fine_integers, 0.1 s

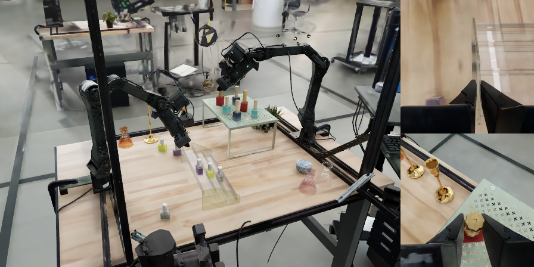R 225 -122 246, 55 43 -72, 61 -79 -1, 17. L 68 99 84, -5 -49 -87, -100 8 1, 4. Camera -1062 483 789, 82 -32 -48, -37 -93 0
22510,-12197,24579,-25589,-8656,-10313,1696,6800,9851,8371,18435,-19896,4785,369

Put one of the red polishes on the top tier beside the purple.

21623,-11441,26914,-25455,-8879,-10253,0,6796,9861,8373,18435,-19896,4785,0
